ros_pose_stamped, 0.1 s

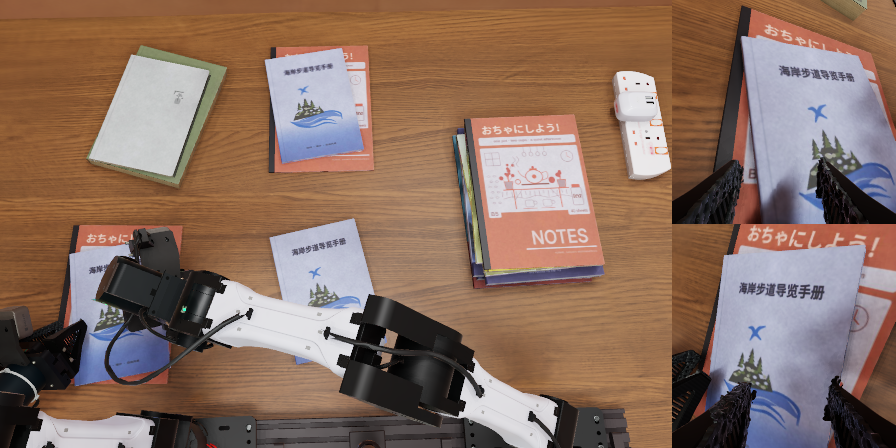R 211 315 65, 26 55 -80, 31 -83 -47, 40. L 168 437 35, 77 -27 -57, -4 -92 38, 42. Camera 32 35 897, 32 -1 -95, -3 -100 0
right_pose: {position: {x: 0.2108, y: 0.3150, z: 0.0651}, orientation: {x: -0.940, y: -0.115, z: -0.171, w: 0.271}}
right_gripper: {position: 0.0400}
left_pose: {position: {x: 0.1685, y: 0.4374, z: 0.0349}, orientation: {x: 0.885, y: 0.064, z: 0.423, w: 0.184}}
left_gripper: {position: 0.0417}

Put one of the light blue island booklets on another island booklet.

right_pose: {position: {x: 0.2136, y: 0.3087, z: 0.0302}, orientation: {x: -0.949, y: -0.113, z: -0.161, w: 0.248}}
right_gripper: {position: 0.0405}
left_pose: {position: {x: 0.1652, y: 0.4339, z: 0.0253}, orientation: {x: 0.887, y: 0.064, z: 0.420, w: 0.181}}
left_gripper: {position: 0.0411}
